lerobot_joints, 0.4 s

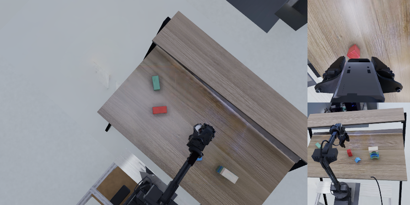R joints 0 10 10 -1 72 -68, 321 6 125, -1 -1 -100, 93 -37 0, 55. Camera 219 148 1184, 8 7 -99, 63 -78 0
{"j1.pos": 0.2, "j2.pos": 9.5, "j3.pos": 10.1, "j4.pos": -0.6, "j5.pos": 71.9, "j6.pos": -67.6, "grip.pos": 98}

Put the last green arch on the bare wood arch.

{"j1.pos": 18.2, "j2.pos": 22.4, "j3.pos": -4.1, "j4.pos": 0.4, "j5.pos": 73.3, "j6.pos": -35.8, "grip.pos": 99}
